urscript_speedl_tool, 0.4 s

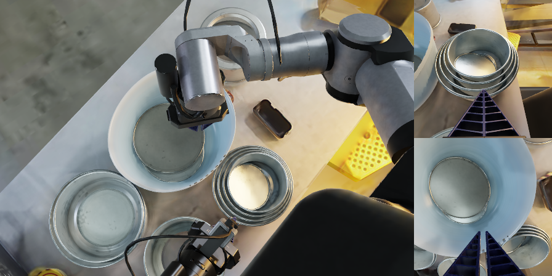R -18 915 242, -4 100 -2, 98 5 20, 10. L 60 979 38, 52 57 63, 77 0 -64, 0. Camera 1087, 0 97 23, 100 0 0

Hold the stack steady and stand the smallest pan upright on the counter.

speedl(in_tool([-0.250, 0.079, 0.027, -0.16, -0.30, 0.15]), a=5) # right
rq_move(231) # right
speedl(in_tool([-0.020, 0.001, 0.017, 0.00, 0.00, 0.00]), a=5) # left
rq_move(255) # left
